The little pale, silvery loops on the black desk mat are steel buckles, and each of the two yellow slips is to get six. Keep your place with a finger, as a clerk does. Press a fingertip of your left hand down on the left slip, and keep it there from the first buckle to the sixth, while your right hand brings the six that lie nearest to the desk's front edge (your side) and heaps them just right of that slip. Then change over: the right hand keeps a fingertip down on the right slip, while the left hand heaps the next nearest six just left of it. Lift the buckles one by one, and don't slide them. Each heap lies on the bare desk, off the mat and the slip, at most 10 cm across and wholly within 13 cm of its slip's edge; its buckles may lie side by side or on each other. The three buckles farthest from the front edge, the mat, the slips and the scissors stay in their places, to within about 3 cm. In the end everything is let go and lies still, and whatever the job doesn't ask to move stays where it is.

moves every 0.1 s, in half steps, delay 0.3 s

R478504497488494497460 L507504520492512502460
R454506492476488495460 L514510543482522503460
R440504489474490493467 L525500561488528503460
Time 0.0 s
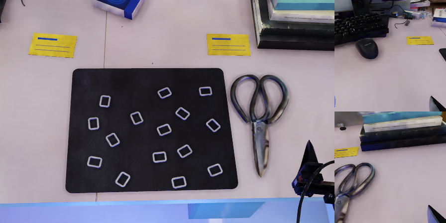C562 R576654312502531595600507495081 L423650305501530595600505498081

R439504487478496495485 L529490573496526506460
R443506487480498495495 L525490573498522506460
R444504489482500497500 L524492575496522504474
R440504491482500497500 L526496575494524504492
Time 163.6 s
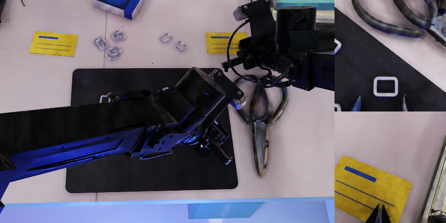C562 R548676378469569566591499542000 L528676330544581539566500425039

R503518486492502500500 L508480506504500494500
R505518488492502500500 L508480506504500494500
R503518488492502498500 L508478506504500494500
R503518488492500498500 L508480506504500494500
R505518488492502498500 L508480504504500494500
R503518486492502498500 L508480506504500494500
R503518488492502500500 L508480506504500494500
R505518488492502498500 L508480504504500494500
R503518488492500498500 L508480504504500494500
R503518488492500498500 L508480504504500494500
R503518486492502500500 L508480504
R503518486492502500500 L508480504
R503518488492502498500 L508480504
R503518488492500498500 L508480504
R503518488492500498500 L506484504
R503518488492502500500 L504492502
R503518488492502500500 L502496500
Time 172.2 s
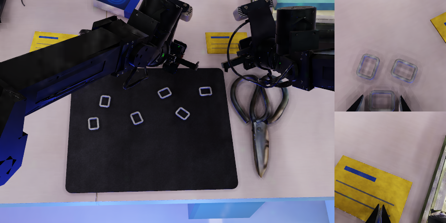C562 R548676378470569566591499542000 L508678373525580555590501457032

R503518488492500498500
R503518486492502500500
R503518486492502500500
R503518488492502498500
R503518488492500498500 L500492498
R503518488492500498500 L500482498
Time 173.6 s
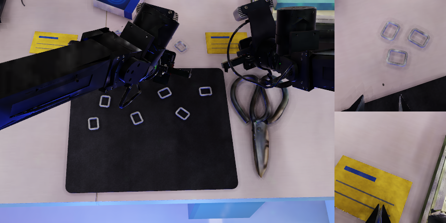C562 R548676378469569566591499542000 L498672359512581558597503476032

R503518488492502498500 L457488444504476498500
R503518488492502498500 L474486467504484496500
R503518488492502498500 L473488469504482496500
R503518488492500498500 L462492456504478498500
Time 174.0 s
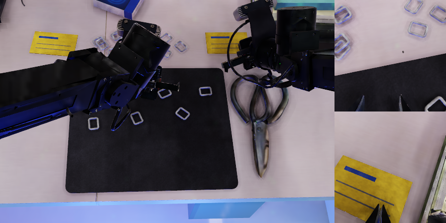C562 R548676378469568566591499542000 L491671350505580559599503488032

R503518488492500498500 L455494444504476500500
R503518486492502498500 L457496446504474498500
R503518486492502500500 L460498454504474498500
R505518488492502498500 L466498460502476498500
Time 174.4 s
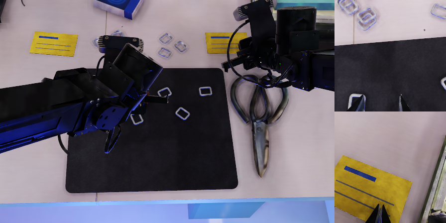C562 R548676378469569566591499542000 L485671342498580560600503499032

R503518488492502498500 L475498473502482500500
R503518488492502498500 L479500479502490500500
R503518488492502498500 L479500479
R503518486492502498500 L483498483
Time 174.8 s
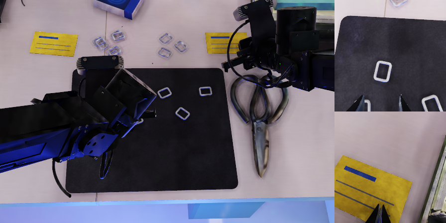C562 R548676378469568566591499542000 L480671334491579561599502513032

R503518488492502498500 L489496487
R503518488492502498500 L488498489
R505518488492500498500 L490498494
R505518488492500498500 L492500494
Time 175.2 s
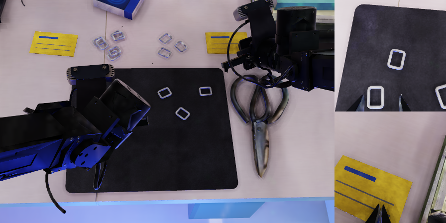C562 R548676378470568566591499542000 L476672330490579560599502514032

R503518486492502500500 L492504494
R503518486492502500500 L492504494
R503518488492502498500 L494500498
R503518488492500498500 L496496500
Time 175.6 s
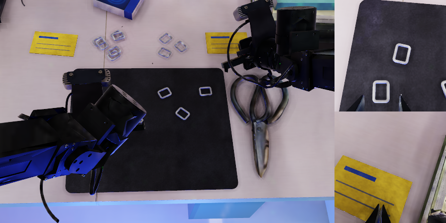C562 R548676378469568566591499542000 L475673328490579560599502514032

R503518488492502498500 L498494502
R503518488492502498500 L498494502
R503518488492502498500 L496496502
R503518488492502498500 L496496502
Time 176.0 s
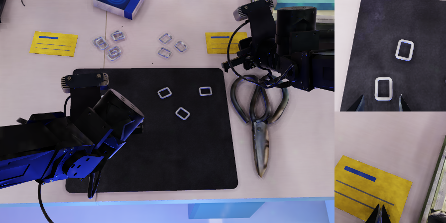C562 R548676378469568566591499542000 L475673328490579560599502514032

R503518488492502498500 L498494502
R503518488492502498500 L496496500
R503518488492502498500 L496496500
R505518488492502498500 L496496502
R503518488492502498500 L498496502
R503518488492502498500 L498496502
R503518488492502498500 L496496502
R503518488492502498500 L498496502
R503518486492500498500 L498496502
R503518486492500498500 L496496500
R503518488492502500500 L496496500
R503518488492502500500 L498496502
R503518488492502500500 L496496502
R503518488492500498500 L498496502
R503518488492500498500 L498496502
R503518486492502498500 L496496502
R503518486492502500500 L498496502
R503518488492502500500 L498496502
R503518488492500498500 L496496502
R503518486492500498500 L498500506
R503518486492502498500 L498504510
R503518488492502500500 L498502508
R503518488492502500500 L498504508
R503518488492500498500 L497508512
R503518488492500498500 L498506510
R503518486492502498500 L500508506
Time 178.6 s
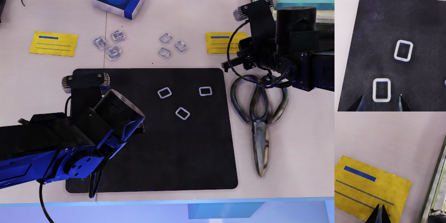C562 R548676378469568566591499542000 L475674329490579561599501515032

R503518486492502500500 L500510504
R503518488492502500500 L500508502
R503518488492502498500 L498508500
R503518486492500498500 L498508500
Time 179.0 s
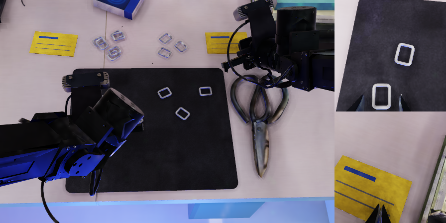C562 R548676378469568566591499542000 L475675330490578561599501515032

R503518488492500498500 L498510500
R503518488490502498500 L498510498
R503518486490502500500 L496510498
R503518486492502500500 L496510498
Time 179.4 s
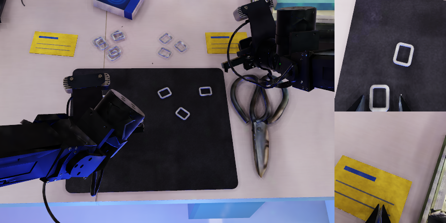C562 R548676378469568566591499542000 L475676330490578561599501515032

R503518488492500498500 L498512496
R503518488492500498500 L498514494
R503518486492502498500 L500500500500500500500
R503518488492502500500
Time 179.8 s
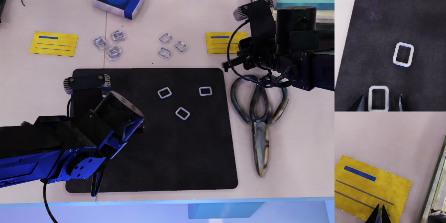C562 R548676378470569566591499542000 L475677331490577563599500515032

R503518488492502500500
R503518488492500498500
R503518488492500498500 L498502500500500500468
R503518486492502498500 L500502498500500500468
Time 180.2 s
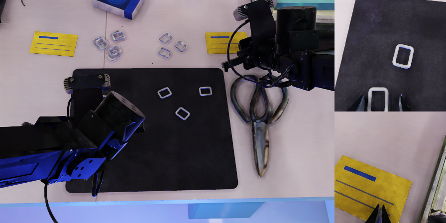C562 R548676378469569566591499542000 L475677331490577563599500515032

R503518486492502500500 L500502498500500500482
R503518488492502500500 L500502500500500500482
R503518488492502498500 L498502500500500500482
R503518488492500498500
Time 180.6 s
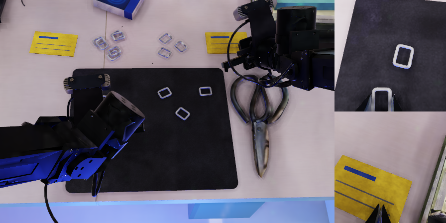C562 R548676378469569566591500542000 L475677331490577563599501516019

R503518488492500498500
R503518486492502498500
R503518486492502500500
R503518488492502498500
R503518488492502498500
R503518488492502498500
R503518488492502498500
R503518488492502498500 L500490498
R503518488492502498500 L500478498
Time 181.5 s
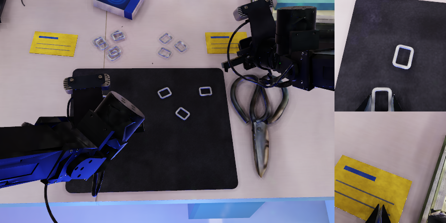C562 R548676378469569566591499542000 L475677331490577563599500516019

R503518488492500498500 L513464515498516502490
R503518488492500498500 L528452537500530500490
R503518488492502500500 L544460552502534500490
R503518488492502500500 L549474558502530502490
R503518488492502498500 L549484556502528502490
